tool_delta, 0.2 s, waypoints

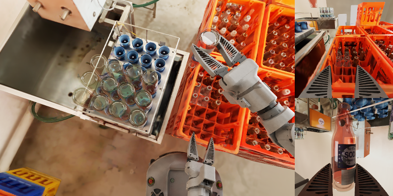R 165 432 278, -60 0 80, -80 0 -60, 64. L 228 730 1, 26 45 85, 96 0 -30, 68. Base. Camera 1639, -1 97 24, 100 1 0

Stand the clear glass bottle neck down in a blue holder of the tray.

R499507510500500500460 L500500500500500500502
